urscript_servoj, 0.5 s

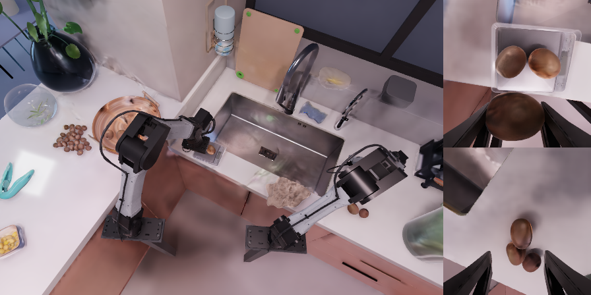R joints -55 128 84 -43 0 -72, 235 -592 111, 3 -5 -100, 29 -96 5, 55. L joints -28 122 71 -27 -3 -15, 363 64 104, 20 -5 -98, -23 -97 1, 50. Camera -141 -50 1094, 46 1 -89, 7 -100 2
servoj([-0.9664, 2.2349, 1.4728, -0.7543, 0.0046, -1.2617]) # right
rq_move(112) # right
servoj([-0.4947, 2.1292, 1.2311, -0.4717, -0.0454, -0.2607]) # left
rq_move(126) # left

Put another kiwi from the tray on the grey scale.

servoj([-0.9959, 2.3195, 1.5379, -0.7777, 0.0060, -1.2953]) # right
rq_move(110) # right
servoj([-0.5064, 2.1710, 1.2230, -0.4420, -0.0401, -0.2505]) # left
rq_move(131) # left
